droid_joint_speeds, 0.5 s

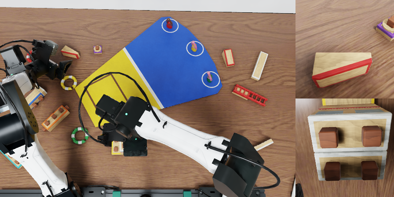R joints 60 109 89 -71 -2 -32, 176 54 111, -2 -1 -100, 100 2 -2, 79. L joints 24 123 70 5 47 37, 496 344 58, 73 -46 -50, -53 -85 1, 90. Camera 15 40 893, 36 -3 -93, 0 -100 3

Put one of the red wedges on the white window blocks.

[0.00, 0.00, 0.00, 0.00, 0.00, 0.00, 0.20, -0.13, 0.22, 0.16, 0.13, -0.09, -0.11, 0.09]
